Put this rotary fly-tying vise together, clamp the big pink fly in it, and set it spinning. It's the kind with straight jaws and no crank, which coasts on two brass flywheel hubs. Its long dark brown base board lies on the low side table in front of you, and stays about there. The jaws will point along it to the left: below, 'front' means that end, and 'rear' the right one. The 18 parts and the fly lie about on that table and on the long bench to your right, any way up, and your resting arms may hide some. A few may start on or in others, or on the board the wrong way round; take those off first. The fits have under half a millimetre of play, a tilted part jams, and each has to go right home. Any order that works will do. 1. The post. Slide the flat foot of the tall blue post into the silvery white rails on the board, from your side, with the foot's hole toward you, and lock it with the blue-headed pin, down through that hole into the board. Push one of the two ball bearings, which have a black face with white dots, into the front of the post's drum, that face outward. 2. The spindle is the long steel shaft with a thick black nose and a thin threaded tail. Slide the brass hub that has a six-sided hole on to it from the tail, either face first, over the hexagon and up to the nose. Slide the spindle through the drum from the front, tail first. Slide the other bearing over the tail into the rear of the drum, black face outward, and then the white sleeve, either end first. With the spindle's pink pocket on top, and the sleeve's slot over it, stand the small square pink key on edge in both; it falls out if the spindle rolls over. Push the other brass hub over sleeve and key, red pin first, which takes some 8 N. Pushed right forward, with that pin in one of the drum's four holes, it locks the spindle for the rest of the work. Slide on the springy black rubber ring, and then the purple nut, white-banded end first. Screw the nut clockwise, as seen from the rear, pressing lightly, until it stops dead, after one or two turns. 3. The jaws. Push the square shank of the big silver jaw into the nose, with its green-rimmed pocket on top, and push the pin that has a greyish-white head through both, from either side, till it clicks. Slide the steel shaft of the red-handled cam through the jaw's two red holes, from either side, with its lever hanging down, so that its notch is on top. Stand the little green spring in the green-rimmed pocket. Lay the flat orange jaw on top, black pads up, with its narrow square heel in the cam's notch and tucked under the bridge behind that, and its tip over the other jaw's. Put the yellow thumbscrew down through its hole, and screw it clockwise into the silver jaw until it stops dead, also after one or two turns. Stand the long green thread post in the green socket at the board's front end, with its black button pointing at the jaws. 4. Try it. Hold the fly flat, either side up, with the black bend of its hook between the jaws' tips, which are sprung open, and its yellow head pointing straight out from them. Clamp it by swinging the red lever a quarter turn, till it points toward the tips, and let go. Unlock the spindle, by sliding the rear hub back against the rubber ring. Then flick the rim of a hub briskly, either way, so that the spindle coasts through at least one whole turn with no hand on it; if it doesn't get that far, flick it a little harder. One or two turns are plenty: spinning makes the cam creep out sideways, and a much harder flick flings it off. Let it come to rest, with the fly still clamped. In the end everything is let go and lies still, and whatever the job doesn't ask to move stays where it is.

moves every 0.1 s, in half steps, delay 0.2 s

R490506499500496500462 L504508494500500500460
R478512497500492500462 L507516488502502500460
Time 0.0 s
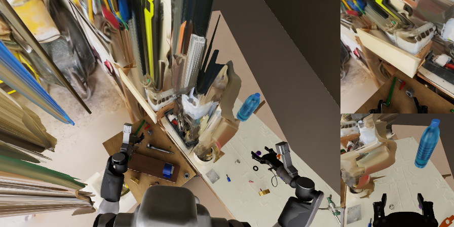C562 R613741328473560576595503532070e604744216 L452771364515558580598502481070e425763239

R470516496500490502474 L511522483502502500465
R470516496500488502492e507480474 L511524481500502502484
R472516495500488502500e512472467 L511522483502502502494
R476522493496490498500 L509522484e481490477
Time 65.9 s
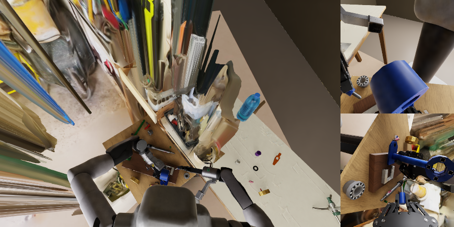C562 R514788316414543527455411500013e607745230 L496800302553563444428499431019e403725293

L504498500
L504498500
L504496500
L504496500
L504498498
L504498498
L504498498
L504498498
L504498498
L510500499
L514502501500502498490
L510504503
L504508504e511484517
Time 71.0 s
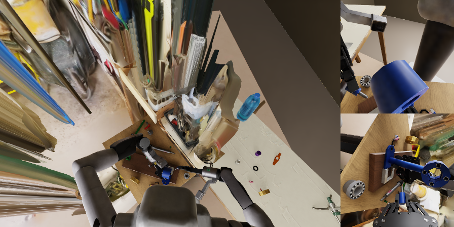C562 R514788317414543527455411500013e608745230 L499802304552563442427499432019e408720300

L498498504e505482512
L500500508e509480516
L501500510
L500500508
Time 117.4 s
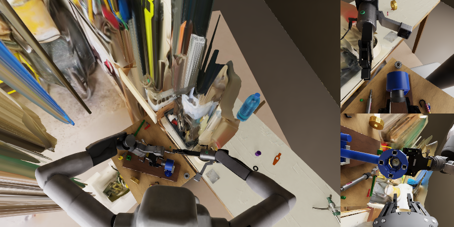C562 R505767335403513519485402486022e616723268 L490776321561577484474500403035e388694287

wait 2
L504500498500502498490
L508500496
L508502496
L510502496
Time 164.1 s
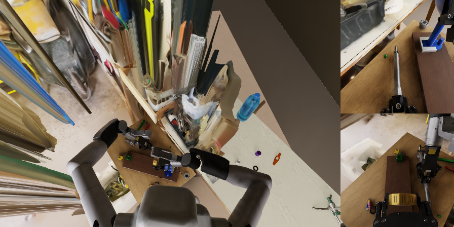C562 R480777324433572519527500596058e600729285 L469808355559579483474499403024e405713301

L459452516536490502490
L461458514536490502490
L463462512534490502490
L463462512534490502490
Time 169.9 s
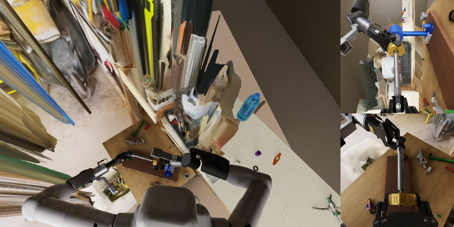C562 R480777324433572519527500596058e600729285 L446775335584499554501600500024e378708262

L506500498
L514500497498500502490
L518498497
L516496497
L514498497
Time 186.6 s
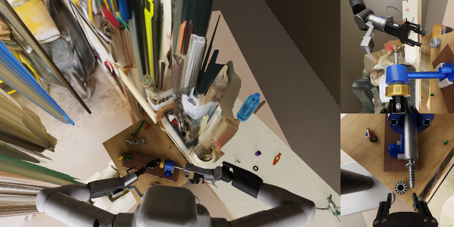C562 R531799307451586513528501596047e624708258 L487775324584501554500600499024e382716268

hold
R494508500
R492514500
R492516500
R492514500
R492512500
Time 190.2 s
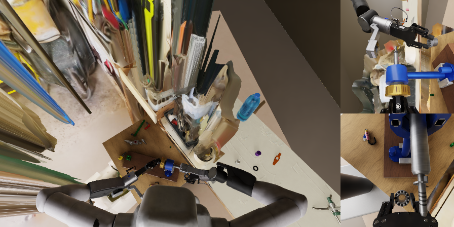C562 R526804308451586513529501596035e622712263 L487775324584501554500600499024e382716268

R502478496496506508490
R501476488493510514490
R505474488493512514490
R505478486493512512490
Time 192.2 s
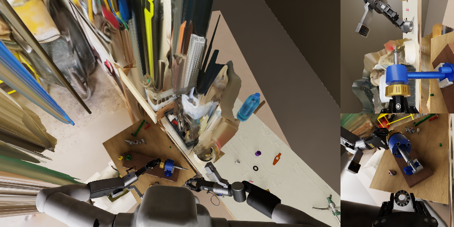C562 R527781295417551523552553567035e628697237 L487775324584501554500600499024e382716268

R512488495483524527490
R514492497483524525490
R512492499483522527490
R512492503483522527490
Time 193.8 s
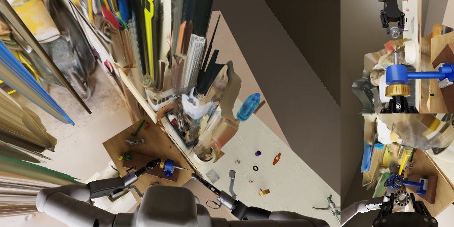C562 R535774303422507562518598511035e628703241 L487775324584501554500600499024e382716268

R505500512493508512490
R505500512493510512490e498516494
R503500510495508512490e498516494
R502502506495508510490
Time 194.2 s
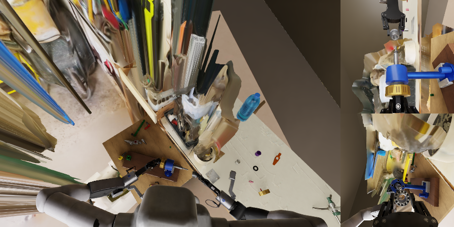C562 R536774305426504567510599505036e628706242 L487775324584501554500600499024e382716268

R498502504496504506490
R494498504498502504490
R492498506
R492498506500502502490
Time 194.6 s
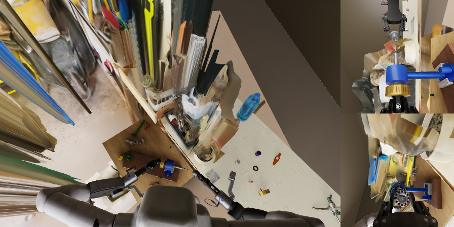C562 R537774307428502570504600502036e627708242 L487775324584501554500600499024e382716268

R492498506500504504490
R490498506
R490498504498502504490
R492498506
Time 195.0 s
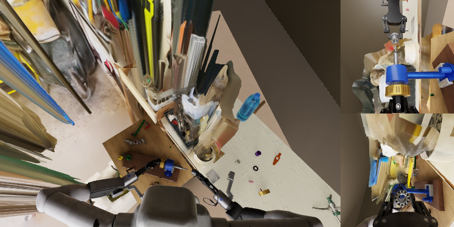C562 R535774308429501571503600501036e627710243 L487775324584501554500600499024e382716268

R492496506498502502490
R492496506
R492496506500502504490
R496498504
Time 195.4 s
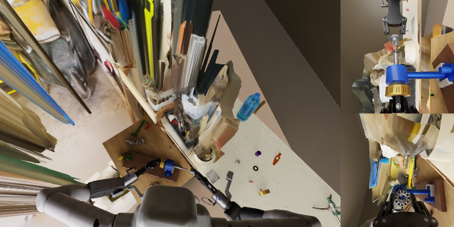C562 R534774309430501572501600499036e627711243 L487775324584501554500600499024e382716268

hold
hold
hold
hold
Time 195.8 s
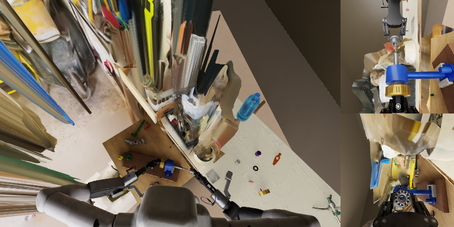C562 R533774309431500572500600499036e626712244 L487775324584501554500600499024e382716268

R494500504498500500490
R488502507
R486500507496500502490
R488500507
R488498505
R488498505
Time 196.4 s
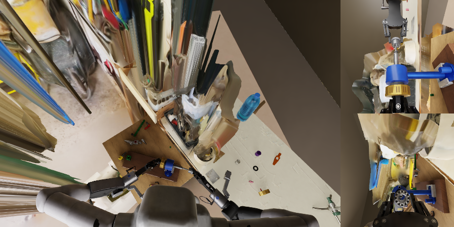C562 R531775310431502572499600497036e626713244 L487775324584501554500600499024e382716268

R490496504
R490496504
R490496504
R490496504e499508490
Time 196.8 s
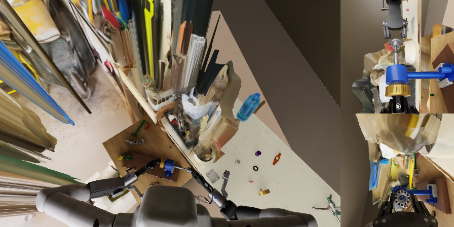C562 R530775310431502572499600497036e626714245 L487775324584501554500600499024e382716268

R490496504e499508490
R490500499
R490502499
R490498503
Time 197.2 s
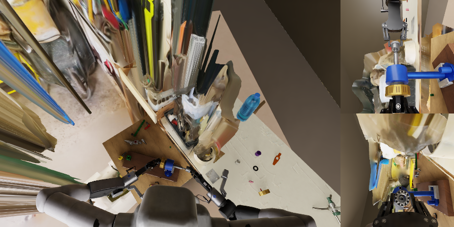C562 R528775312431501572499600497036e625716244 L487775324584501554500600499024e382716268

R490498503
R490498503
R492498502
R496498500
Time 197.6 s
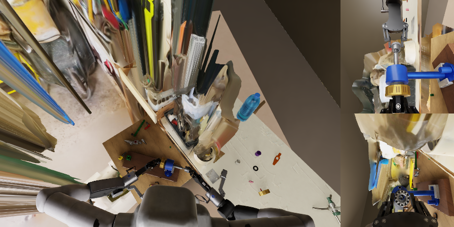C562 R526775312431502572499600497036e625717245 L487775324584501554500600499024e382716268

R498498500
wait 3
R494498502
R492498502
R490496503498500500490
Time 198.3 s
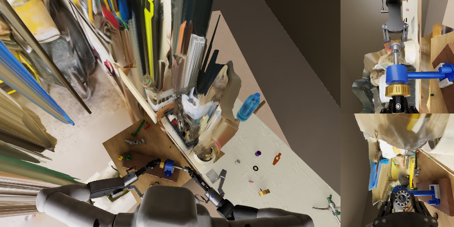C562 R526775312431502572499600497036e625717245 L487775324584501554500600499024e382716268

R490498504
R490498504
R492498504
R496498502
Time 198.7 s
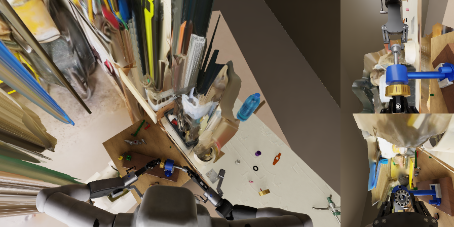C562 R524775312431502572499600496036e624718245 L487775324584501554500600499024e382716268

R494498502
R492498504e497510488
R494498502e497508488
R496500500
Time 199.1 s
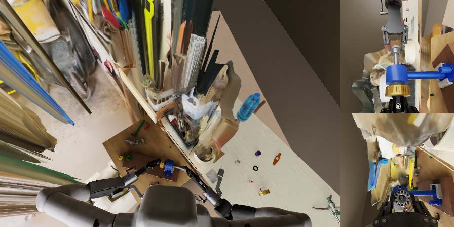C562 R522775313431503572499600496036e624719245 L487775324584501554500600499024e382716268

R492500502
R492498502
hold
hold
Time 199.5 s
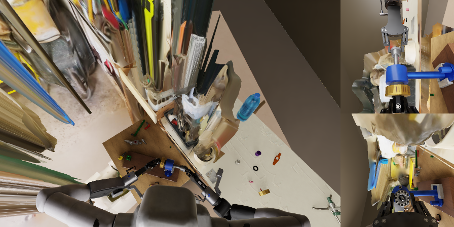C562 R521775313431502572499600496036e624721244 L487775324584501554500600499024e382716268

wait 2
R492500502
R486500505
R484498505
R486498505
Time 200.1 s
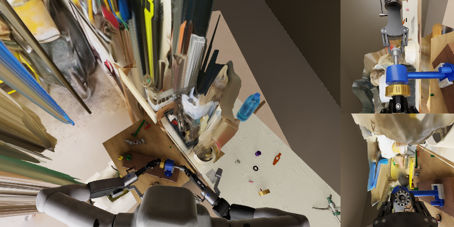C562 R520775313431502572499600496036e623721245 L487775324584501554500600499024e382716268

R486500505
R488500505
R488498505
R490498503e495512488
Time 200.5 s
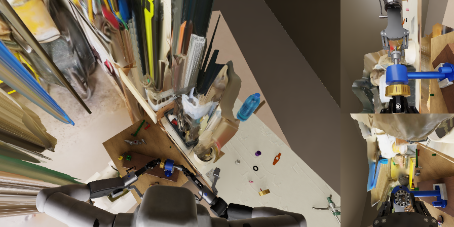C562 R517775314431503572499600496036e622724245 L487775324584501554500600499024e382716268

R490500503e495512486
R492500502
R494500502
R494498502
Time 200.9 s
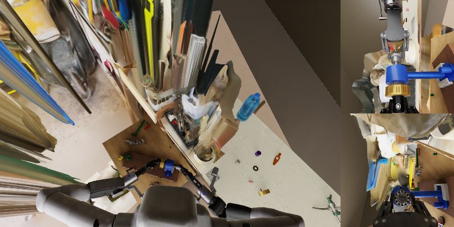C562 R515775315431503572499600496036e621726245 L487775324584501554500600499024e382716268

R492498502
R492500502
R492500502
R492500502
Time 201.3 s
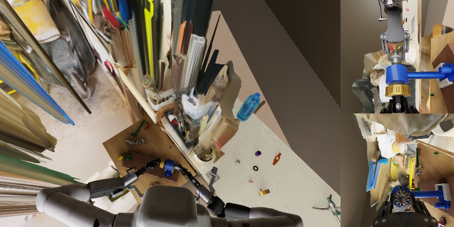C562 R514775315431503572499600496036e621727245 L487775324584501554500600499024e382716268

R490500503
R490500503e496510490
R492498502e495510488
hold
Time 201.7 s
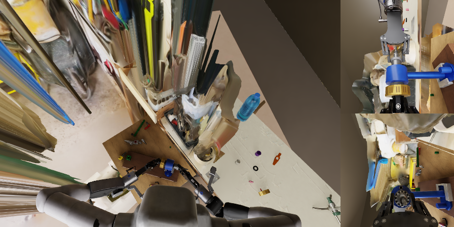C562 R512775316431503572499600496036e620728245 L487775324584501554500600499024e382716268

hold
hold
hold
R496500500
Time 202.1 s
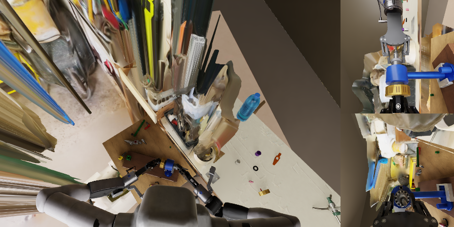C562 R511775316431503572499600496036e620729244 L487775324584501554500600499024e382716268

R494500502
R492500502
R492500502
R492500502
R492500502
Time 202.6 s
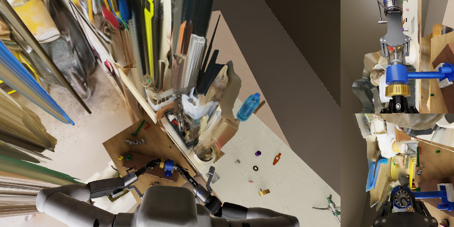C562 R510775316431503572499600496036e619730244 L487775324584501554500600499024e382716268

R496500500
hold
hold
hold
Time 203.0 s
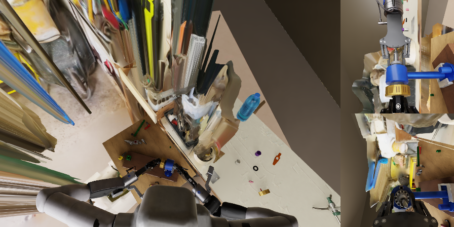C562 R509775316431502572499600496036e618731244 L487775324584501554500600499024e382716268

R496500500
R492500502
R490500503
R492500502
R492500502
R492500500
R494500500
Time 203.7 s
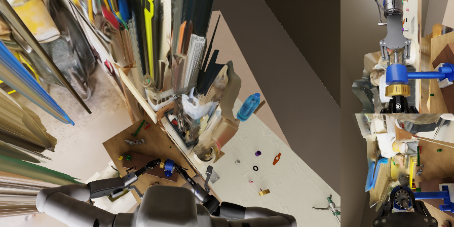C562 R507775317431502572499600496036e618732245 L487775324584501554500600499024e382716268

hold
hold
hold
hold
R496500500
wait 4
R498498500500498500514
R498498502500498500508
R498498502500500502506
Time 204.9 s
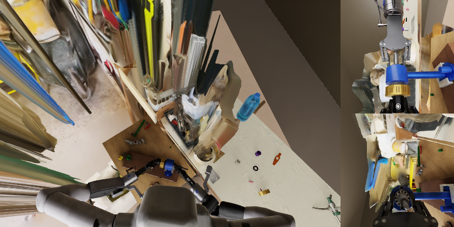C562 R507775317431502573499600496036e617733245 L487775324584501554500600499024e382716268

hold
hold
hold
hold
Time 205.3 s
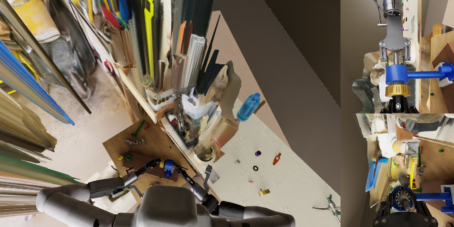C562 R507774318431502573499600497042e617733245 L487775324584501554500600499024e382716268

hold
R508502496
R516502493
R522504493
R520504497
R518504497502494496500
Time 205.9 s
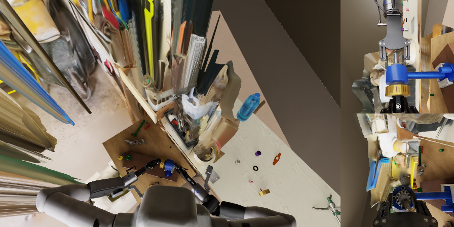C562 R508774317431501572498600497042e618732245 L487775324584501554500600499024e382716268

R516504495504488496500
R520506499506488496500
R520506501506490496500
R518506501504494496500
